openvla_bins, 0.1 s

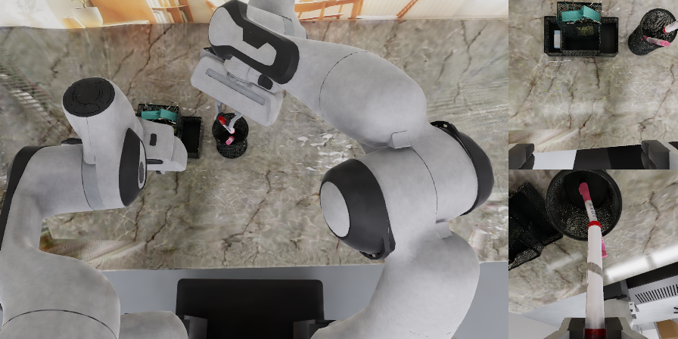R -63 -110 999, -38 81 46, 85 50 -17, 14. L -224 -3 882, -1 34 94, 100 4 -1, 75. Camera 1126, 0 -32 -95

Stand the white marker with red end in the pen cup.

130 129 140 128 128 128 29 128 128 128 128 128 128 255
